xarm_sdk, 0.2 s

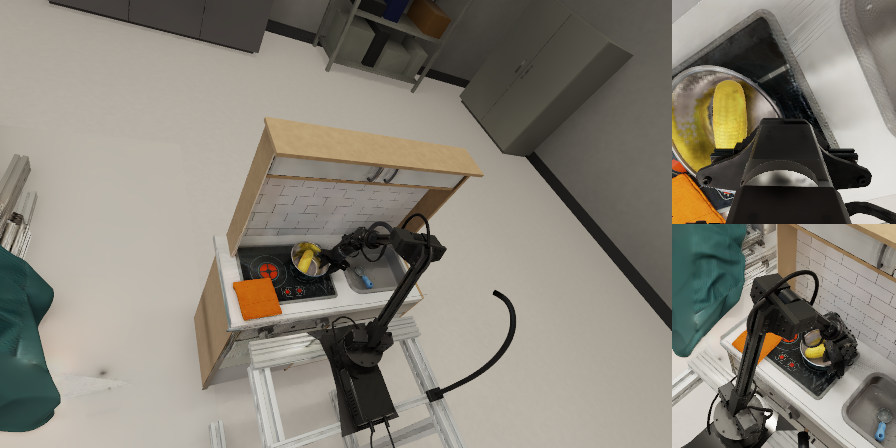R 272 -33 96, 10 15 -98, -46 -87 -18, 27. Camera -204 498 916, 52 -52 -68, -31 -86 41
arm.set_servo_cartesian([272.1, -33.0, 96.0, -169.4, -1.1, -28.1])
arm.set_gripper_position(413)

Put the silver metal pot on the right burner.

arm.set_servo_cartesian([272.0, -33.4, 98.3, -169.4, -1.1, -28.1])
arm.set_gripper_position(421)
